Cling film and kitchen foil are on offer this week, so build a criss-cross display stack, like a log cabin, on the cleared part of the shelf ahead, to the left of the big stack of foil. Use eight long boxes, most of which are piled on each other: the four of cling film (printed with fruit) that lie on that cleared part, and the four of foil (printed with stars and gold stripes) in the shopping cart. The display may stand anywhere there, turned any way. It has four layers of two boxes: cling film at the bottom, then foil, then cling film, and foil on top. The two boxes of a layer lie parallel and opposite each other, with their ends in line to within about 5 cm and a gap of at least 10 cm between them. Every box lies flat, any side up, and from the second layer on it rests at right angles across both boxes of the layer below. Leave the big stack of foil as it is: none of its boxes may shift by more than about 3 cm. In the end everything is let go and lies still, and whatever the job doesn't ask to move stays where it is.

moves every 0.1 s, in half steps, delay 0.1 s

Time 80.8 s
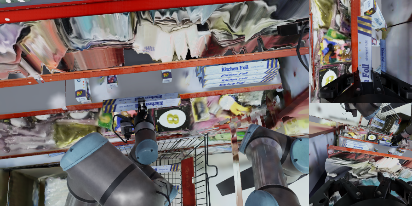C569 R596675374478585548405493468087 L489793367491557582494418556035

L494426570522500501490
L494458540512500502490
L497478520506500501490
L499488510
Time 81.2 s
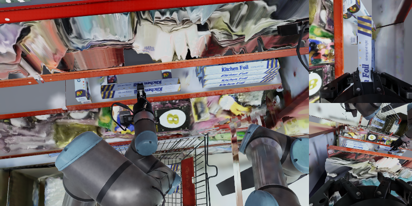C569 R596675374478585548405493468087 L488782377490548587494412548035

L499494504
L500496502
hold
hold
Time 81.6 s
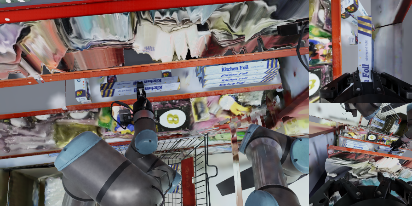C569 R596675374478585548405493468087 L488781378490547588495412547035

hold
L500504516
L502518559
L498536613
L489556660
L478564681
L473560662
